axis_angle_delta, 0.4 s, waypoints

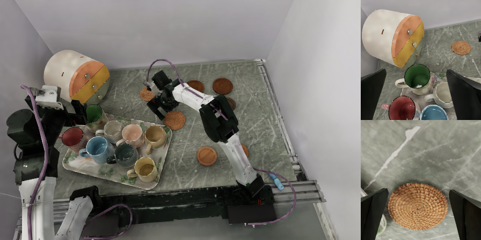R 425 7 32, 29 30 -91, 71 -70 0, 92. L 282 315 342, 99 -8 -14, -10 -98 -14, 92. Camera -140 -40 909, 50 -2 -87, -7 -100 -2

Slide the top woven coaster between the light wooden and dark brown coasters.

right position: -0.6 -0.2 -3.7; rotation: -0.42 0.91 0.00 3.1; gripper: 9.2
left position: 0.0 0.0 0.0; rotation: -0.04 -0.52 -0.85 0.1
